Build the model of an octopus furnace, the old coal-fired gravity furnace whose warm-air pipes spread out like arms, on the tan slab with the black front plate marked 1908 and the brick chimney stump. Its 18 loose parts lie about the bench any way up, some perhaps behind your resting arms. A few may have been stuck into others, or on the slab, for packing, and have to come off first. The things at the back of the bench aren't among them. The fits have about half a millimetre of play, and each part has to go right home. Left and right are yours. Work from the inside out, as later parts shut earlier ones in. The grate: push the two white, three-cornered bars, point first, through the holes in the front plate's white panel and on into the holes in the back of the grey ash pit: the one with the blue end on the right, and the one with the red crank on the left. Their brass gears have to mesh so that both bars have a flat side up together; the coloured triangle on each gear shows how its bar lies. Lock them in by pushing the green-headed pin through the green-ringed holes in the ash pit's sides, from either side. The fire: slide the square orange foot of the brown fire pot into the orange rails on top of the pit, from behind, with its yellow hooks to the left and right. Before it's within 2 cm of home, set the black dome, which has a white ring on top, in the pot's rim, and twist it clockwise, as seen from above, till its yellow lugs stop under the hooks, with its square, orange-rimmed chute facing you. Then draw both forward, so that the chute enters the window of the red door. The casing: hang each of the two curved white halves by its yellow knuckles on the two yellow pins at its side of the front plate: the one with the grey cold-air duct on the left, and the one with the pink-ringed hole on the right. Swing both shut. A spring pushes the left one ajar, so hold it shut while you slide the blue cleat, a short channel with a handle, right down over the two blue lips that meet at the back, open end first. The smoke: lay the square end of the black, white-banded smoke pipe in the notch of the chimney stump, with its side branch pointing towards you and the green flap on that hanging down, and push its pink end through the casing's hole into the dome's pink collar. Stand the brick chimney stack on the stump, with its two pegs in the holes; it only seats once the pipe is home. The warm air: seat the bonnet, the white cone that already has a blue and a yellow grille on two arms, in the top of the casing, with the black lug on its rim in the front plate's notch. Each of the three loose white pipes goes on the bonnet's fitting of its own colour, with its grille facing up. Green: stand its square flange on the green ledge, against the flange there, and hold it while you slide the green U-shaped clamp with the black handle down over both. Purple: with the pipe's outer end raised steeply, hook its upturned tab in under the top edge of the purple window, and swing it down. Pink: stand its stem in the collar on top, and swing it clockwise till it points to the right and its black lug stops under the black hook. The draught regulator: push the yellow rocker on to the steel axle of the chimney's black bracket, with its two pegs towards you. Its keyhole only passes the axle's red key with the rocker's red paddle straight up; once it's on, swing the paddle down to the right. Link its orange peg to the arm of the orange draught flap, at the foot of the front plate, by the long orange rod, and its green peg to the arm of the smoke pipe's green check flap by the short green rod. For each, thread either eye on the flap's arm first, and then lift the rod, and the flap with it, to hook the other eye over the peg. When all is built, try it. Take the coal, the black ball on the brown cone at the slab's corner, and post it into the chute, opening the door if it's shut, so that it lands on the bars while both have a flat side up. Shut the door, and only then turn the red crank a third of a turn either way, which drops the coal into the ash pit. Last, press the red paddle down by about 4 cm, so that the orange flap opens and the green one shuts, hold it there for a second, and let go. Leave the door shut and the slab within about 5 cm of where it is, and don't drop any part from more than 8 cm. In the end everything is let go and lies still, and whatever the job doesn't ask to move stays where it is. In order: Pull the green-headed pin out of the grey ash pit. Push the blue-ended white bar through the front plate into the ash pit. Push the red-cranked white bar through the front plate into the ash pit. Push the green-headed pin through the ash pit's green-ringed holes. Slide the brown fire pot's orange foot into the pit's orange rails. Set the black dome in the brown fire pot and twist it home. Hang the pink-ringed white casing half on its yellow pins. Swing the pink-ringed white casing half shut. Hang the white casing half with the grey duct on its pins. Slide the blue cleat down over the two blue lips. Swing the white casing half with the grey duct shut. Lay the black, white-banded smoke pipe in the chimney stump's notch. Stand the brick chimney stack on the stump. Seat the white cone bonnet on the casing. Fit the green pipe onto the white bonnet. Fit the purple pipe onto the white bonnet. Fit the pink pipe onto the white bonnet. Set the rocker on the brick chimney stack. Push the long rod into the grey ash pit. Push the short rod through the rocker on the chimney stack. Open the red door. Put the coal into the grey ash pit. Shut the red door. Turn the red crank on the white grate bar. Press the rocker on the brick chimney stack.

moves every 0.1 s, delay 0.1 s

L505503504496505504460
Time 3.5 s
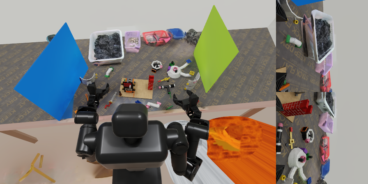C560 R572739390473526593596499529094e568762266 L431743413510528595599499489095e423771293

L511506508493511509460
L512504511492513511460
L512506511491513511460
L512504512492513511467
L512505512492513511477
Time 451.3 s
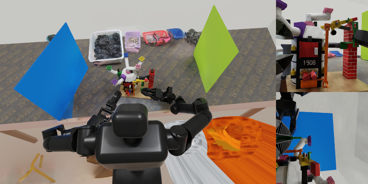C560 R505748395406468510510500599007e601725340 L464757398544501590500600499031e369733301

hold
hold
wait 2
R501500502501501501494
R500500505
R500501504
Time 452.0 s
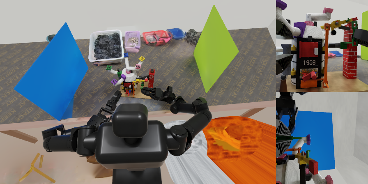C560 R505748397406468510511499599007e600725341 L464757398544501590500600499031e369733301

R500500503
R500501503
R500501503
R501501503
R501501503
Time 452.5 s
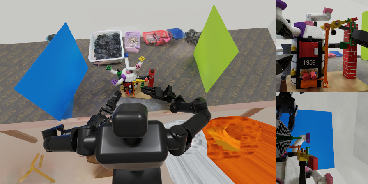C560 R505748398406467510511499599007e599725341 L464757398544501590500600499031e369733301

R500501503
R500501503
R500501503
R500501504
R500501505
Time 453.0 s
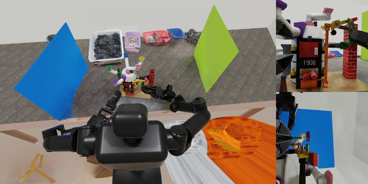C560 R505748400406467510511499599007e599726342 L464757398544501590500600499031e369733301

R501501504
R501501502
hold
hold
hold
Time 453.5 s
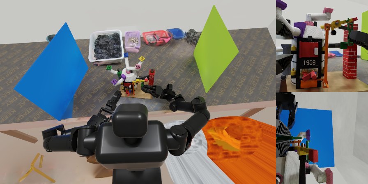C560 R506748402406467510511499599007e598726342 L464757398544501590500600499031e369733301

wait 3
R500497500
R500494500
R500491500
R500491500
R501491500
R501491500
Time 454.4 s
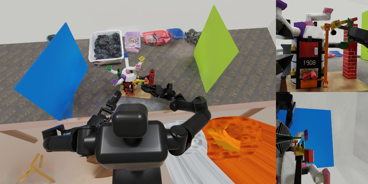C560 R505745402406467511511500599007e599724342 L464757398544501590500600499031e369733301

R500491500
R500491499
R501494499
R501497500
hold
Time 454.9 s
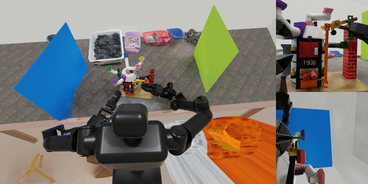C560 R505742402406467511511500599007e601722341 L464757398544501590500600499031e369733301

hold
hold
R500498501500501499494
hold
hold
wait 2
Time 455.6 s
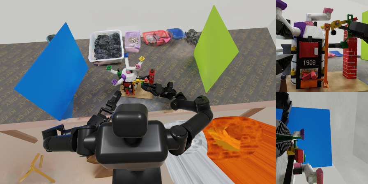C560 R506741402406468511512499599007e601722341 L464757398544501590500600499031e369733301

R499501500
R499502500499499500494
R499502500
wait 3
R500500502
R500499503500501500494
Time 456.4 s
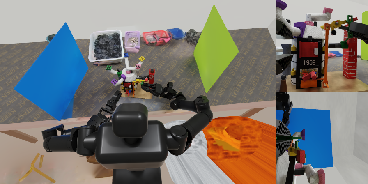C560 R505742402406468511511500599007e601722342 L464757398544501590500600499031e369733301

R500499504
R500499503
R500499503
R500499503
R500499504
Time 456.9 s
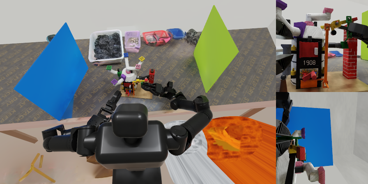C560 R505742403406468511512500599007e601722342 L464757398544501590500600499031e369733301

R500499504
R501499505
R501499506
R500500500
R500500500500500500494
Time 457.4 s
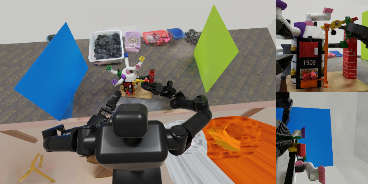C560 R505742404406468510511500599007e600722343 L464757398544501590500600499031e369733301

R501500500
hold
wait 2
R501499501
R501499503
R500500504
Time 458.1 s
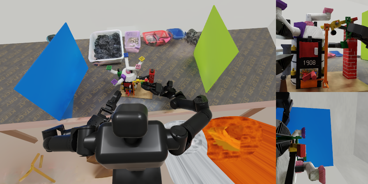C560 R505742404406468510511500599007e600722342 L464757398544501590500600499031e369733301

R500499504
R500499504
R501499504
R501499504
R500499504
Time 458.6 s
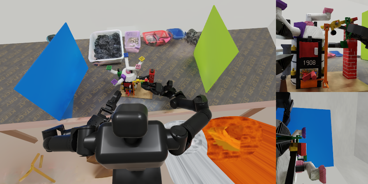C560 R505742405406468509510500600007e600722343 L464757398544501590500600499031e369733301

R500498503
R501498503
R501498503
R500498503
R500500500
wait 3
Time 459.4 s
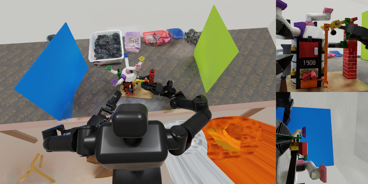C560 R505743405406468510511500599007e600723343 L464757398544501590500600499031e369733301

hold
R500501500
R500503500
R500505500
R500506500
R500504499
R499503499
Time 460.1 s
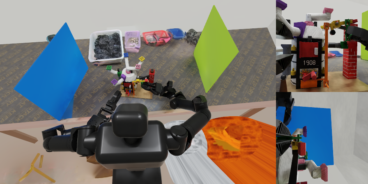C560 R506744405406468511511500599007e599724343 L464757398544501590500600499031e369733301

R499502499
R499502498
R499502498
R499502498
R499501499
R499501499500499499514
R500501499500499499512
R500500500500499500510
hold
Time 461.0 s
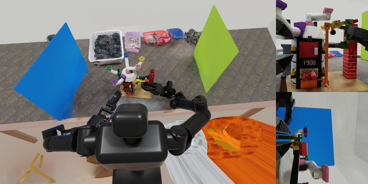C560 R505744405406468510510500599015e599724343 L464757398544501590500600499031e369733301

hold
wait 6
R506502499
R513504499
R516505499
R513504500
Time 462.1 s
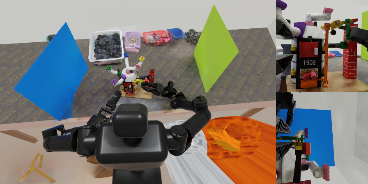C560 R508745405406468509509500600017e599724342 L464757398544501590500600499031e369733301

R510503500
R506502500
R505501500
R506501500
R508502500
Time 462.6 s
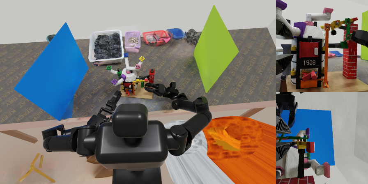C560 R512747404406468509510500600017e600724341 L464757398544501590500600499031e369733301

R507502500
R507502500
R505501500
R503500500
hold
